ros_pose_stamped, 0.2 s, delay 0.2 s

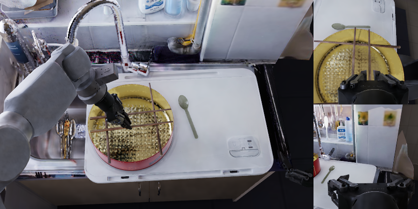R 421 -348 160, 93 24 -27, 25 -97 2, 102. L 534 125 109, -15 -44 -89, -97 -9 21, 18. Camera 95 64 1095, 46 -2 -89, -5 -100 0
right_pose: {position: {x: 0.4214, y: -0.3478, z: 0.1597}, orientation: {x: -0.790, y: -0.107, z: -0.600, w: 0.068}}
right_gripper: {position: 0.1018}
left_pose: {position: {x: 0.5339, y: 0.1253, z: 0.1091}, orientation: {x: 0.732, y: -0.638, z: 0.088, w: 0.221}}
left_gripper: {position: 0.0178}

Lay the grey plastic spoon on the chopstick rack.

left_pose: {position: {x: 0.5386, y: 0.1076, z: 0.1396}, orientation: {x: 0.770, y: -0.596, z: 0.101, w: 0.206}}
left_gripper: {position: 0.0245}
